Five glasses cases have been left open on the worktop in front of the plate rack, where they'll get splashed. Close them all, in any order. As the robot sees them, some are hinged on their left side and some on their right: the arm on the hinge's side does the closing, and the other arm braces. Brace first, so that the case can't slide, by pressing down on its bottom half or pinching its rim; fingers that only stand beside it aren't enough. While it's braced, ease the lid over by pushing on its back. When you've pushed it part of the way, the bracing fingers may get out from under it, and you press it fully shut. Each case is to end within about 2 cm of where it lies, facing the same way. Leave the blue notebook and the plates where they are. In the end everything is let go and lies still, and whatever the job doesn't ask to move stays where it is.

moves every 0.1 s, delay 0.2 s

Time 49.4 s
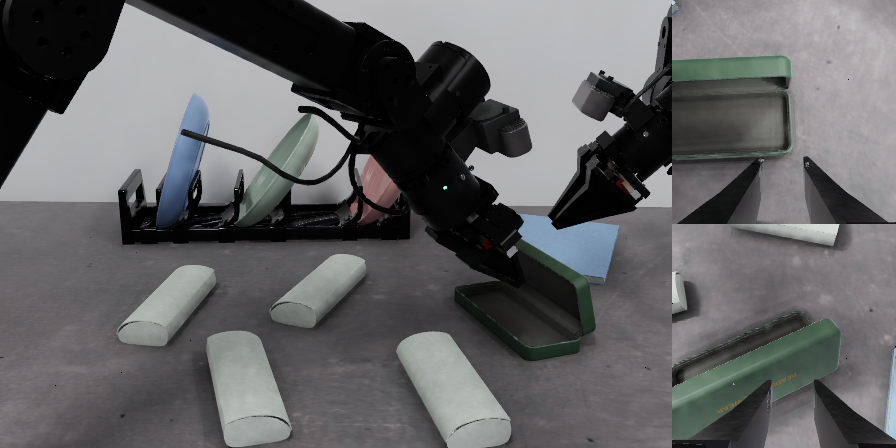C519 R562566452432572508512500599024 L545568420560577519531500405025

R502500498498499503500 L505502498
R499499497498500503500 L503502500
R497499497498500502500 L501501501
R497499497498500502500 L501501501
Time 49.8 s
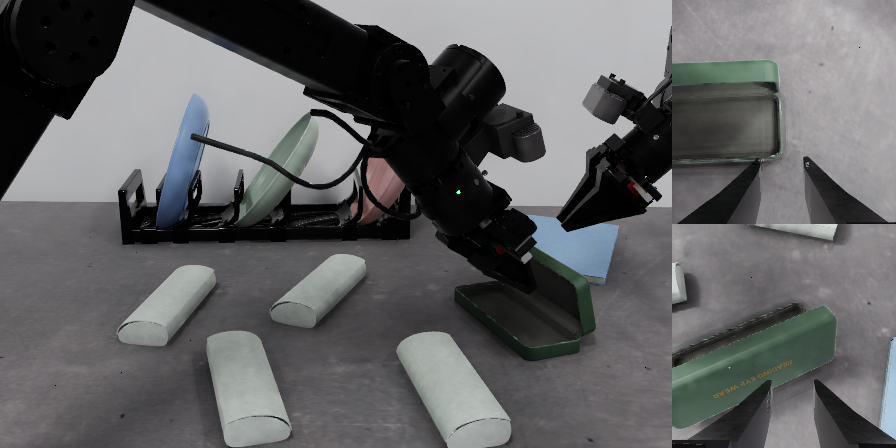C519 R564566453431572507510500599024 L546569419560578520531500405025

R497499497498500502500 L502501501
R497499497498500502500 L501501501
R497499498 L502500501
R498500498
hold
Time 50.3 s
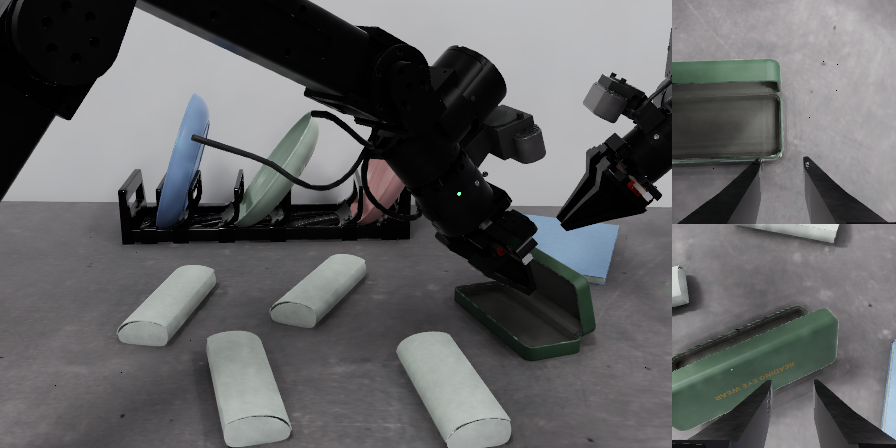C519 R564566452430571507511501599024 L546569419559578520532500405025

hold
hold
R500506501 L508511504500499500500
R501511502 L516523508
R501510503 L513523506
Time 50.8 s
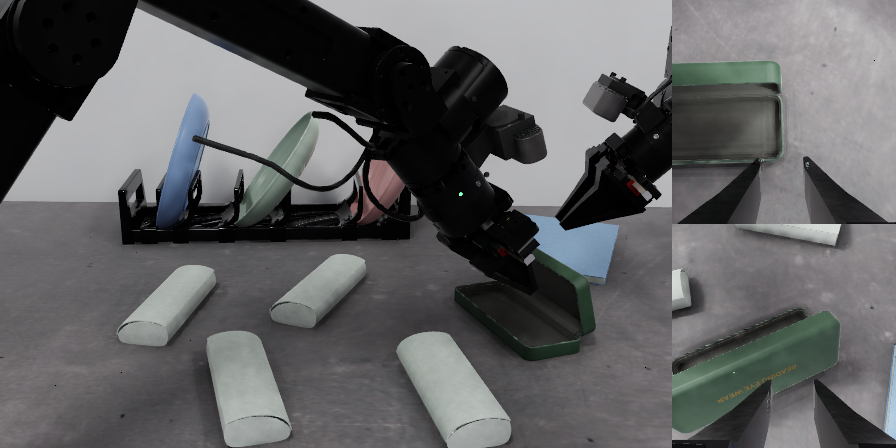C519 R563566452430571506510502599024 L548570420560577521533500406025

R499508502 L509521504
R498507501 L509516505
R498507500 L509517503
R498505501 L506516502
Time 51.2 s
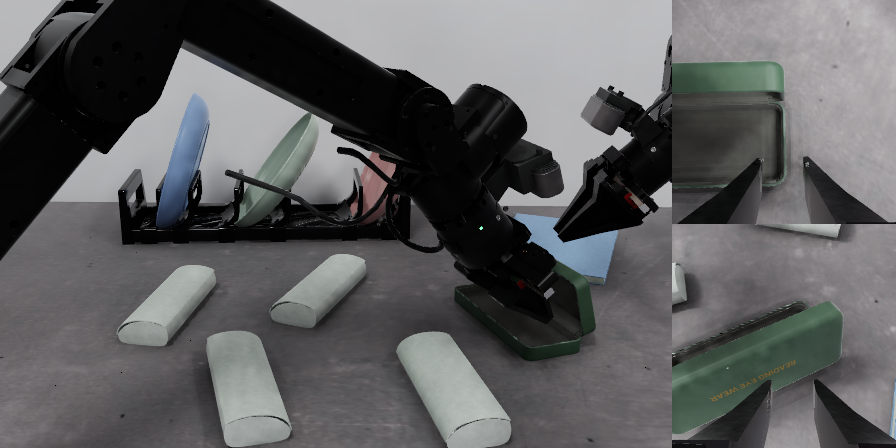C519 R563570452429571505510503599024 L552579422559578521533500406025

R499503501 L505511502
L504506502
R499500501 L503505501
R498501501 L503506501
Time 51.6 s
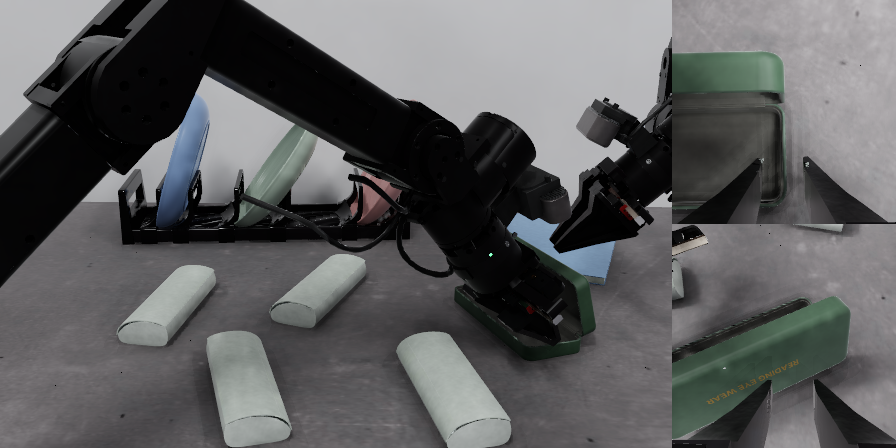C519 R562572452429571505510503599024 L554584422559578521533500406025

R497502500 L503508501
R497502500 L502508501
R498501501 L503507501
R499500501 L502505501
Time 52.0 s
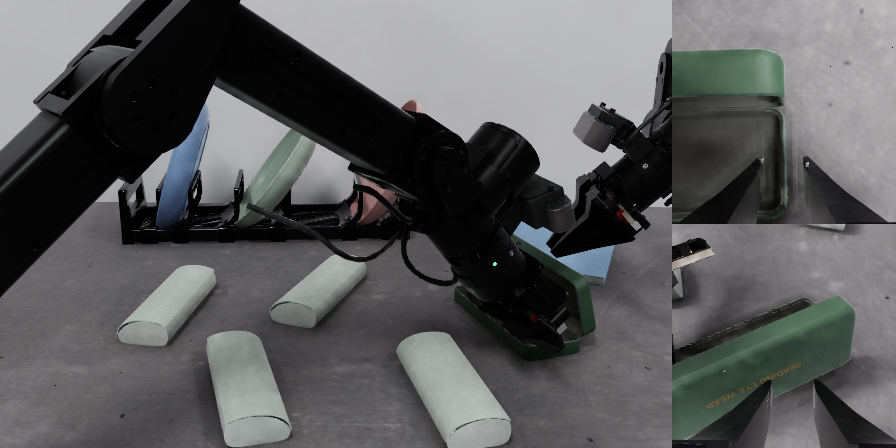C519 R561574451429571505510503599024 L555586423559578521533500406025

R499499501 L501503500
R499499501 L500502500500499500474
R500498501 L500502500500499500474
R500498501 L500502500500500501489
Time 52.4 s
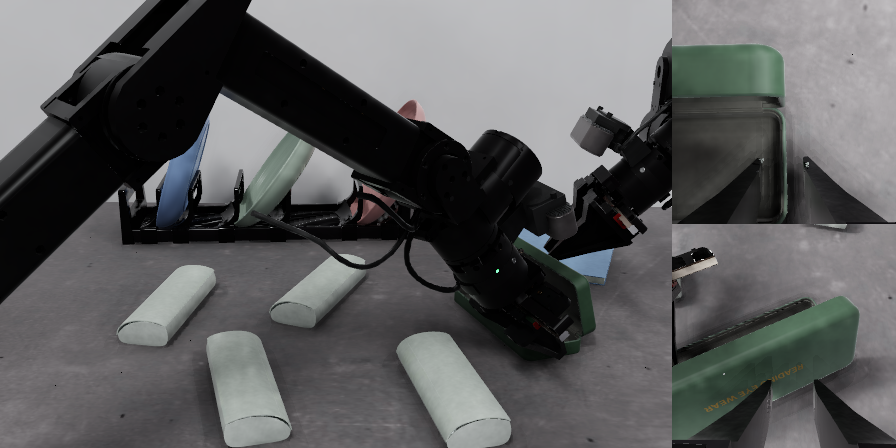C519 R561574451429571505510503599024 L556587423559578521533500406018

R500498502 L499502500
R500498502 L499502500
R500498501 L499502500
L499502500
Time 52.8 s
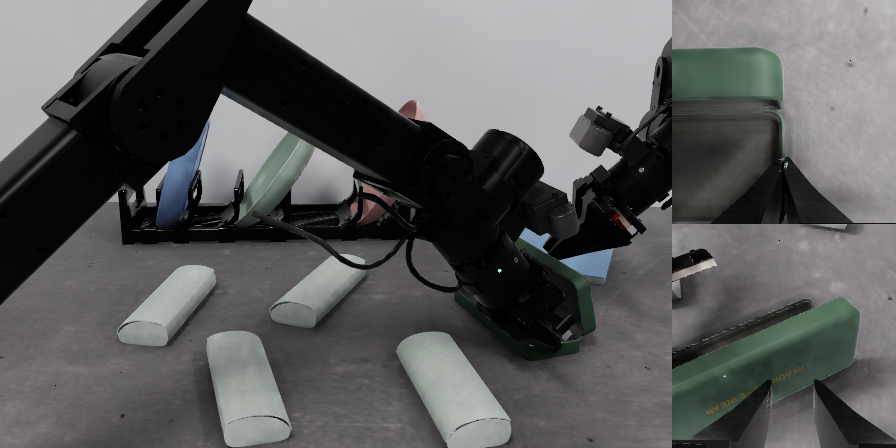C519 R561574451429571505510503599024 L556587423559578521534500406003

L499502499
hold
hold
hold
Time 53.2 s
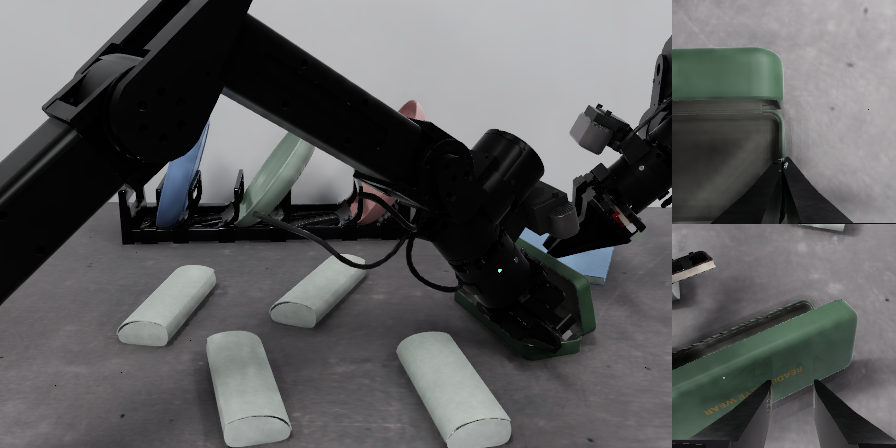C519 R561574451430571506510502599024 L556587423559578521534500406003

R496502499
R493503497
R489502496
R487500496
R487501496
R488502496
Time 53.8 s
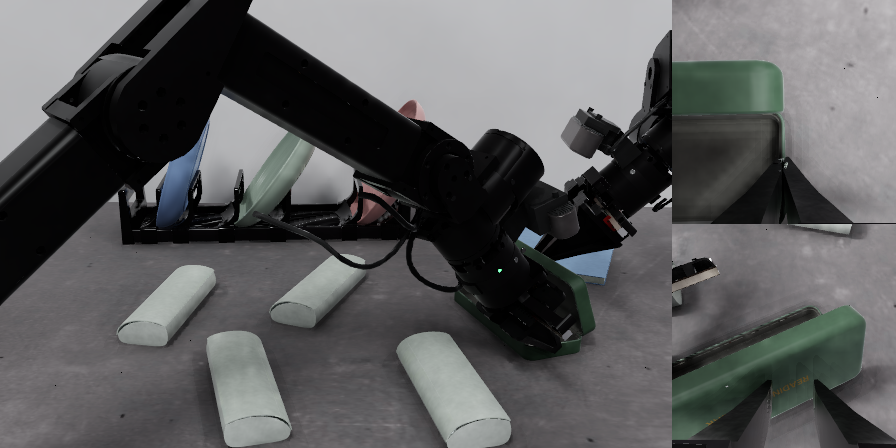C519 R557575450430571506510502599024 L556587423559578521534500406003

R491503497
R493503498
R496503499
R498502500
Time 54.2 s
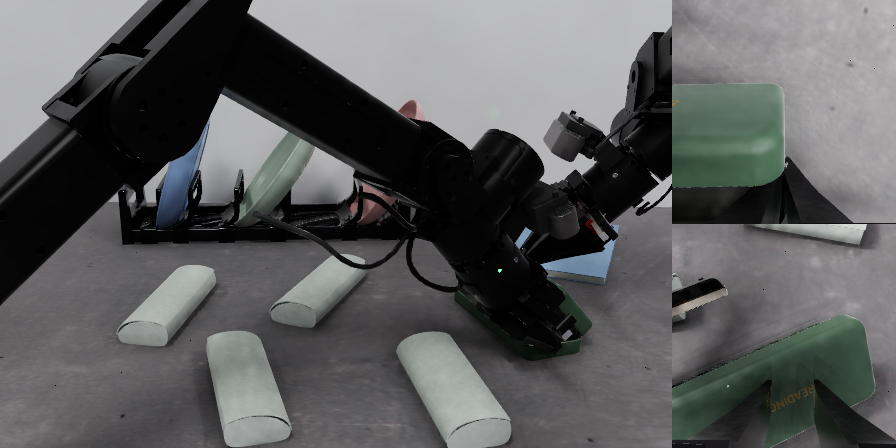C519 R552575449429571506510502599024 L556587423559578521534500406003

L498499500500500500523
L497496499500500500523
R500501499 L489486496500500500515
R499501499 L480476497
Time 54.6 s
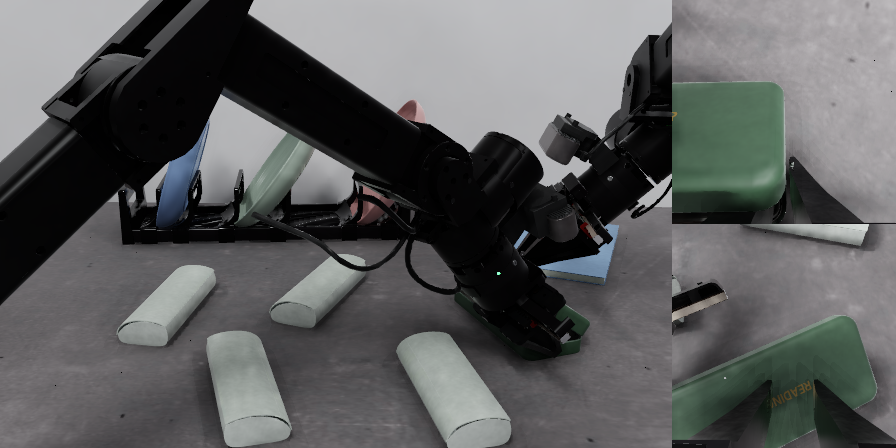C519 R552576449429571506510502599024 L556588422559578521533500406016

R496503498 L476471496
R494504498 L478469496501499497500
R491508497 L485472497502500496500
R490512497 L490476498502500496500
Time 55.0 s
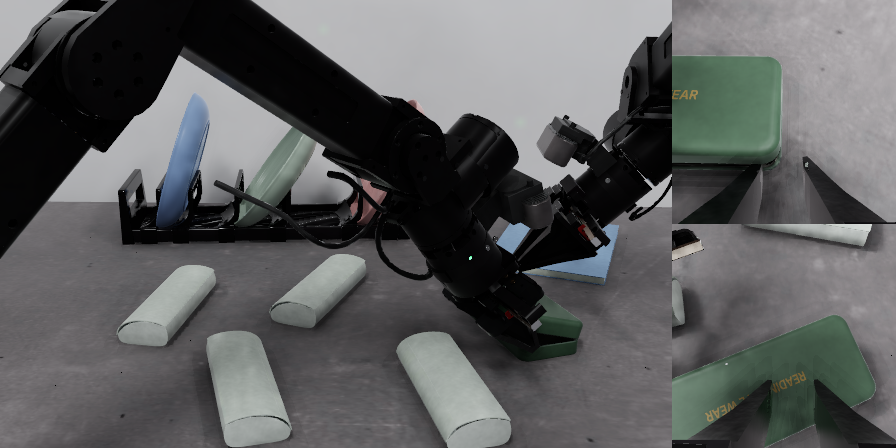C519 R550577448429571506510502599024 L546582419556580520534500406025

R493513498 L496479499501500496500
R498513500 L499479501501500496500
R500509501 L501483501501500497500
R500508501 L502488501
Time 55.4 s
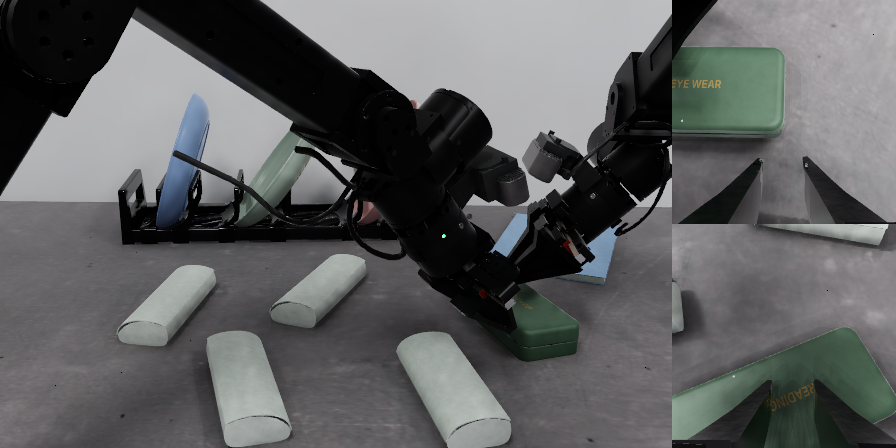C519 R547581446429570506510502599024 L542577418557579521534501406025

R501505500 L502490502
R501504500 L503490502501500497500
R501498500 L503490502501500497500
R502494500 L504489503501500497500
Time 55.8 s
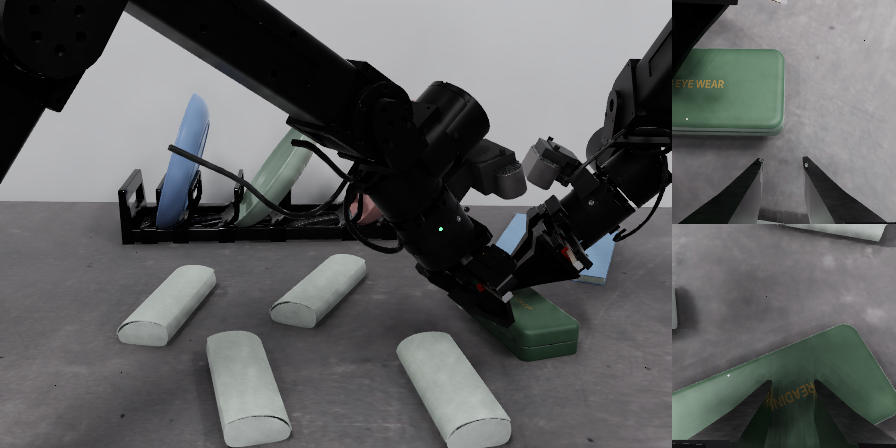C519 R547581447429570506510502599024 L541577418557580521534501406025

R502492500 L504491503501500497500
R502491501 L503494502
R503491501 L502496501
R503492501 L501498500
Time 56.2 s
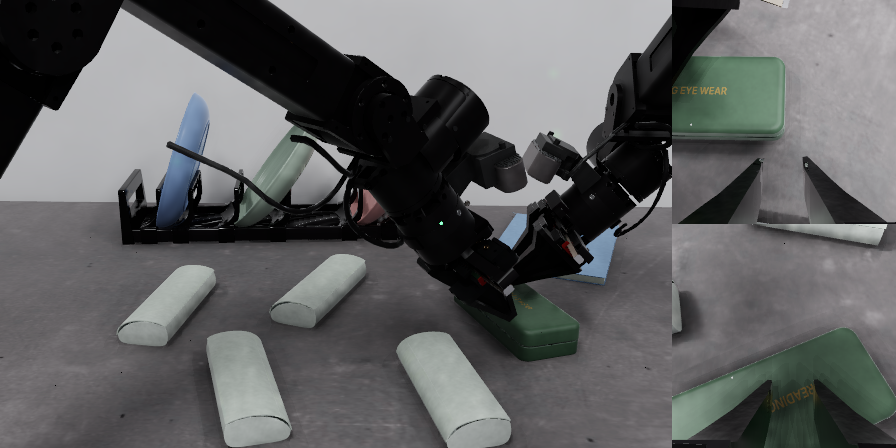C519 R547580447429570506510502599024 L542575418558579522534501406025

R503492501
R503493501
R503495500
R502498500
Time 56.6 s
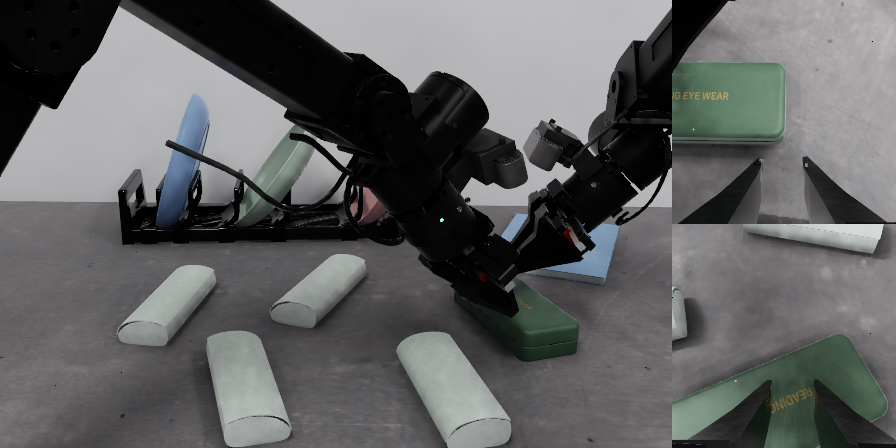C519 R547577447429570506511503599024 L542574418559578522534501406025

R502499501
R502500501
R502500501
R502500501
R502500501
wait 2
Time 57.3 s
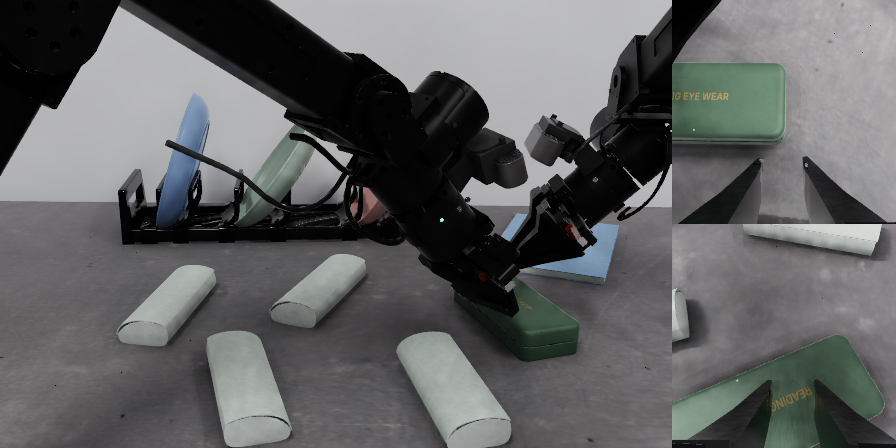C519 R548576447430571506511503599024 L542574418559578522534501406025

hold
hold
R505489495 L495489495
R509478489 L490478490
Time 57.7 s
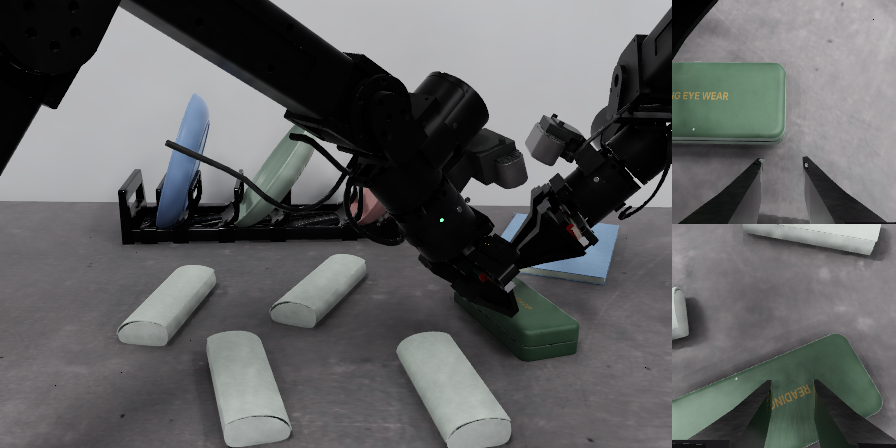C519 R548576447430571506510502599024 L542574418559578522534501406025

R514466484500499500540 L486467485500500500540
R516462480499499500540 L484465481499500501540
R515463479499499501540 L483467480499500501540
R514464480499499501529 L483470481499500501528
